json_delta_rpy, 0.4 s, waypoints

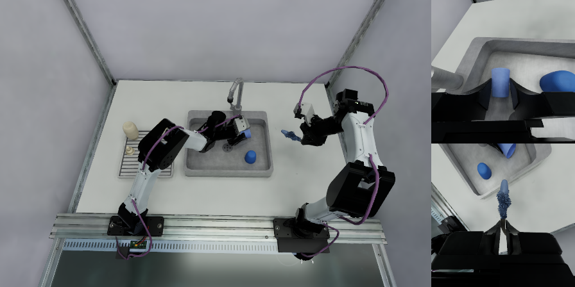R 285 -313 184, 27 51 -82, 87 -49 -1, 11. L 403 -109 41, 35 -88 -32, -93 -29 -21, 42. Camera -169 15 931, 50 0 -86, 1 -100 1

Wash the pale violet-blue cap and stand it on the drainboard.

{"right": {"position": {"x": 4.6, "y": 8.2, "z": 2.8}, "rotation": {"roll": -0.1, "pitch": 0.0, "yaw": -0.2}, "grip": 0.00}, "left": {"position": {"x": -30.0, "y": 25.0, "z": 87.1}, "rotation": {"roll": 4.5, "pitch": -31.7, "yaw": -10.6}, "grip": 0.00}}
